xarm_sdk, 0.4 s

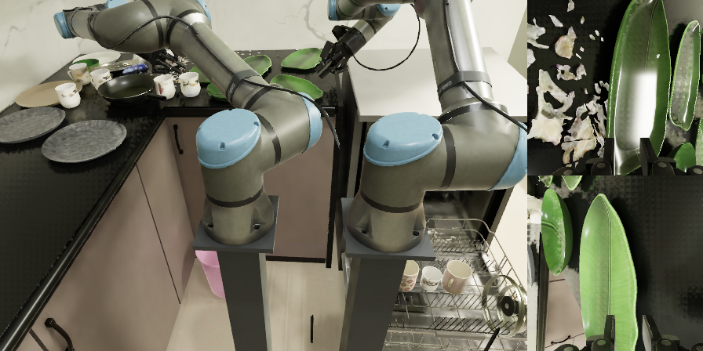R 704 -33 893, -38 71 -59, 28 -52 -81, 26. L 755 489 893, 22 -74 -64, 12 -63 77, 24. Camera -561 9 1393, 79 11 -60, 11 -99 -5
right.set_servo_cartesian([703.9, -32.7, 893.0, -126.0, 0.0, 28.1])
right.set_gripper_position(253)
left.set_servo_cartesian([755.0, 489.0, 892.9, 129.7, -3.0, 14.4])
left.set_gripper_position(232)

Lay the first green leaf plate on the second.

right.set_servo_cartesian([695.6, -17.5, 872.5, -125.9, 0.1, 28.1])
right.set_gripper_position(255)
left.set_servo_cartesian([755.0, 489.0, 893.1, 129.7, -2.9, 14.4])
